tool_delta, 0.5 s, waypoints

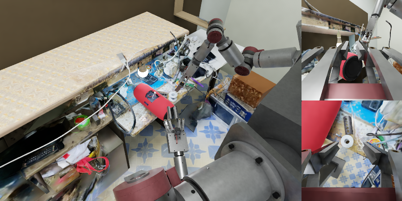R 156 747 803, -33 94 12, 35 0 94, 62. L 100 710 597, -10 -31 95, 99 6 12, 20. Camera 845, 0 73 68, 100 0 0

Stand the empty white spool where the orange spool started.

R500482535500499498501 L501500501500500500502
